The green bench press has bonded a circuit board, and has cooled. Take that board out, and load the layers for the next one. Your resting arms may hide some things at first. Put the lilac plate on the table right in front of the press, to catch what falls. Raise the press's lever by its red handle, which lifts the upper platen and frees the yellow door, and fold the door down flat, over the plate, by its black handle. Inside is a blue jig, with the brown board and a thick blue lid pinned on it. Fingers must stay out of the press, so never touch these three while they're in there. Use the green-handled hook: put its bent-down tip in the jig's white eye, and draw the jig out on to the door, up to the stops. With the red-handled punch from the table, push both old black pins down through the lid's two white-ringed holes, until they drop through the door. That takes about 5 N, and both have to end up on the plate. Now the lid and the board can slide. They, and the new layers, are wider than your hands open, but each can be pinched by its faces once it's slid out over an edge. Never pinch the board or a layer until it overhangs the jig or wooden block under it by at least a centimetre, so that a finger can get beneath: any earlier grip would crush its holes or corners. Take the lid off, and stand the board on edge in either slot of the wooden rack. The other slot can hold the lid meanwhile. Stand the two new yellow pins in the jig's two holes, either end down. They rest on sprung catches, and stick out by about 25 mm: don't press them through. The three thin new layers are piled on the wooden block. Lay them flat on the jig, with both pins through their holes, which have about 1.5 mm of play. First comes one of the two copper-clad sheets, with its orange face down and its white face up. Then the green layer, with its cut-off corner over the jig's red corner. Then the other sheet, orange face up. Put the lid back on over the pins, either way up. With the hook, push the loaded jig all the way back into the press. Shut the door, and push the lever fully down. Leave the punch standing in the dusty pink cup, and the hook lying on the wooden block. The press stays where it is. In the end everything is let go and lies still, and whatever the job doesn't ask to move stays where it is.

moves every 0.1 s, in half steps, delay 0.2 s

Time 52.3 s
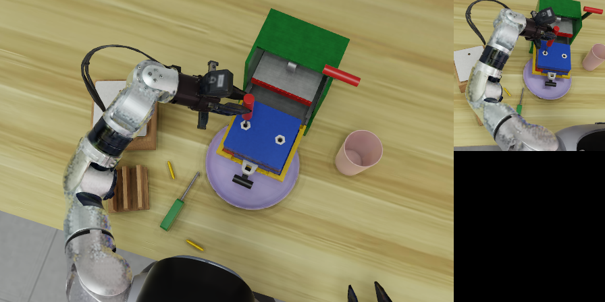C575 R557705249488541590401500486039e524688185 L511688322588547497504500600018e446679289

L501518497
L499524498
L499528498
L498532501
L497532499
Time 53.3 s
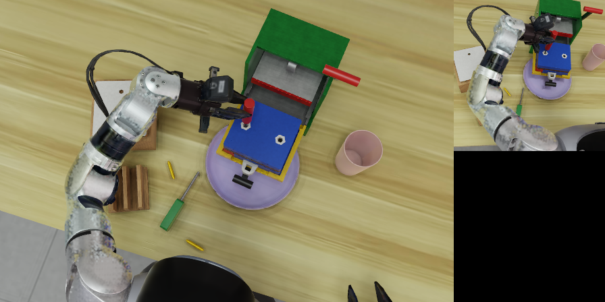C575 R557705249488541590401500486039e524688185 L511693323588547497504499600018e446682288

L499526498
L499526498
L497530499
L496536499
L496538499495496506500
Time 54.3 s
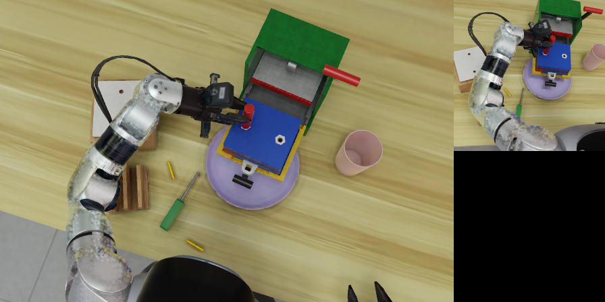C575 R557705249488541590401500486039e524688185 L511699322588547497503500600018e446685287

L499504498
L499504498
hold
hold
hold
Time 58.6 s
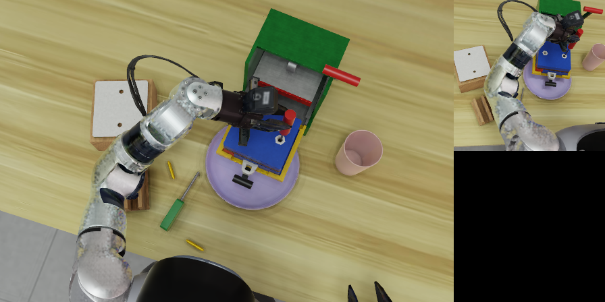C575 R557705249488541590401500486039e524688185 L527687315588548497503500600018e456680291

L501516504
L501512504
L499516504
L499518503
L498518501
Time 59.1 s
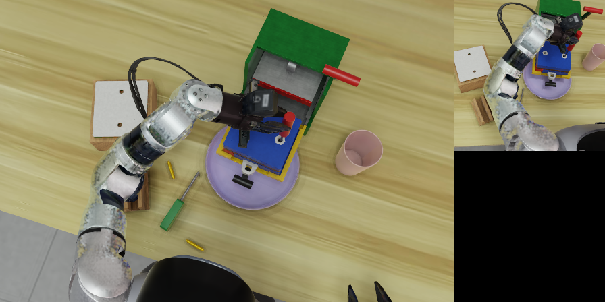C575 R557705249488541590401500486039e524688185 L527689315588547497504500600018e456681290

L498522501
L496528501
L496532501
L495536504495498506500
L493540504495496506500
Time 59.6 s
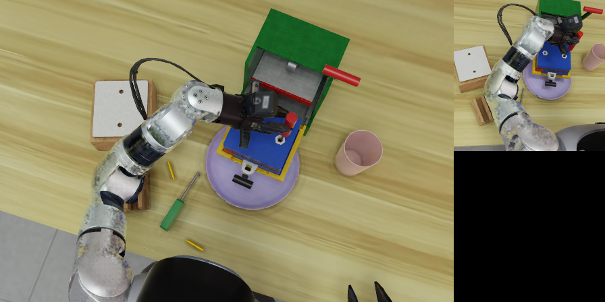C575 R557705249488541590401500486039e524688185 L528689315589545496506497600018e456682290

L492536502495498506500
L496526501
L496526501
L496526501
L496526501
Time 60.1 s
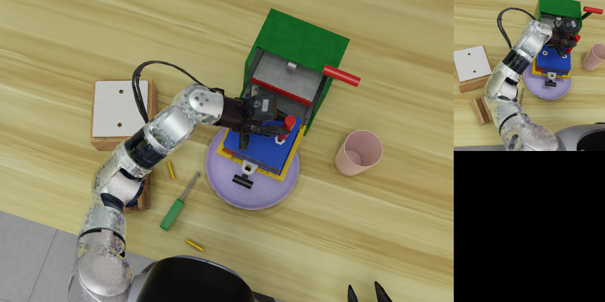C575 R557705249488541590401500486039e524688185 L528694315588547496505499600018e456684289

L496526501
L496528501
L495530504497496503500
L495534504497496503500
L495524504
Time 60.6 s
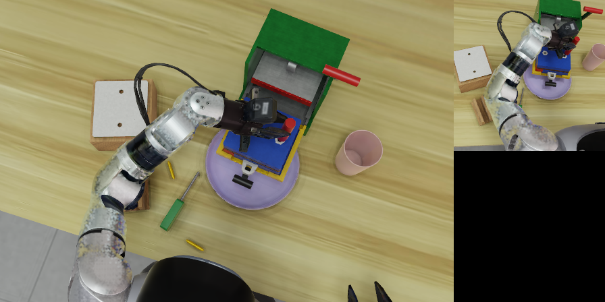C575 R557705249488541590401500486039e524688185 L528697315589546496505499600018e456685288

L496516501
L496508501
L496506501
L496506501
L496506501
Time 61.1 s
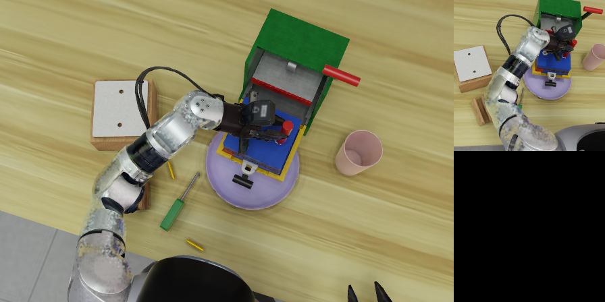C575 R557705249488541590401500486039e524688185 L528700315588547496505500600018e455687287

L496506501
L498504501
hold
hold
L498494501499500503490
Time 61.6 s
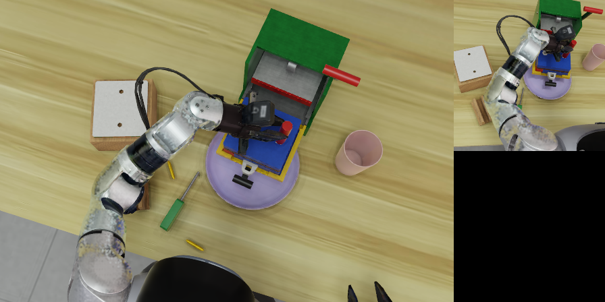C575 R557705249488541590401500486039e524688185 L527700315588547496504500600018e455687287

L499486503
L498468501
L498450501
L499458503
L501476502
L501490502
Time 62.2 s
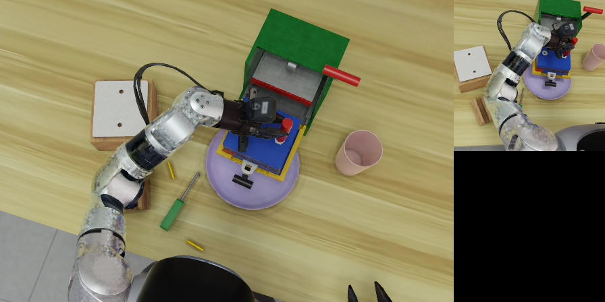C575 R557705249488541590401500486039e524688185 L527696315587549496504500600018e455685289

L502492499
L500490494
L497492490
L494492481
L491496471
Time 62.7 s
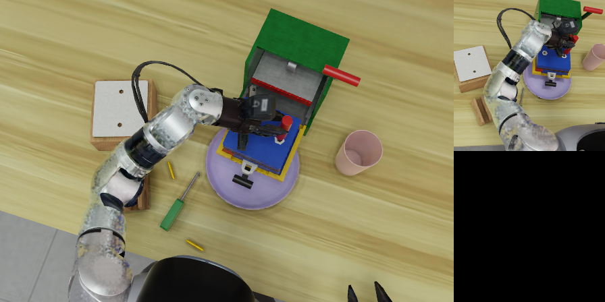C575 R557705249488541590401500486039e524688185 L527695315587549497503500600018e455684289

L488496462
L487496458
L492484469
L499470484
L502476493
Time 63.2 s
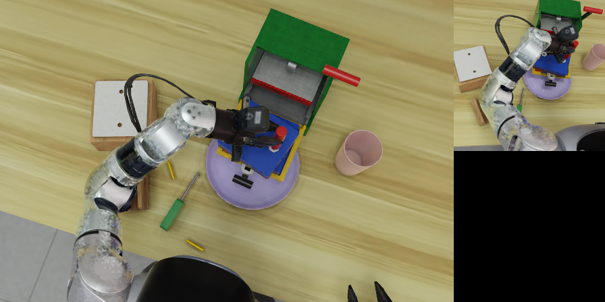C575 R557705249488541590401500486039e524688185 L524694310587549498503499600018e452686287

L501486496
L499496490
L498496486
L493496477
L490498468
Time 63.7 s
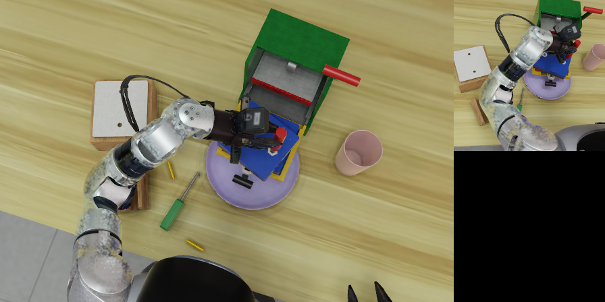C575 R557705249488541590401500486039e524688185 L524691309587549498503499600018e452685288

L486498460
L485496459497500499490
L491472471
L497452484
L507454487490502507490
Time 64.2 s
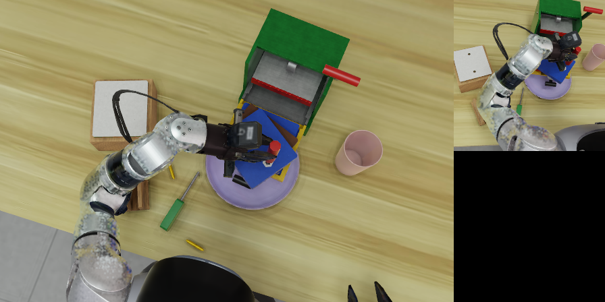C575 R557705249488541590401500486039e524688185 L521690303588548499502499600018e451687286

L510468484479502515490
L512486484474500518490
L510498486474498518490
L513502488478498517490
L515502487479498515490
